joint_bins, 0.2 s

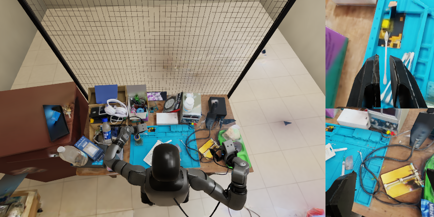R joints 38 -62 -97 -35 71 81 53, 163 -276 235, 72 34 -61, 38 -92 -6, 80. L joints -49 68 -49 9 -25 11 -42, 343 149 31, 39 -56 -73, -92 -27 -29, 11. Camera -120 36 1118, 50 -1 -86, 1 -100 2

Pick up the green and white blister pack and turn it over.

128 128 128 128 128 128 128 255 129 140 132 116 121 132 126 31
